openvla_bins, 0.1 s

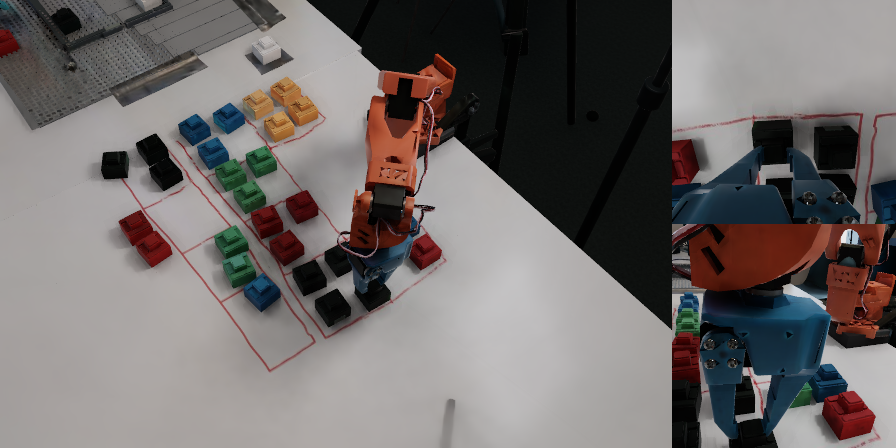R 40 75 928, -4 61 79, -86 39 -33, 15. Camera 838, 1 -57 -82

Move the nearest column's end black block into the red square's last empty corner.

128 127 126 128 128 128 0
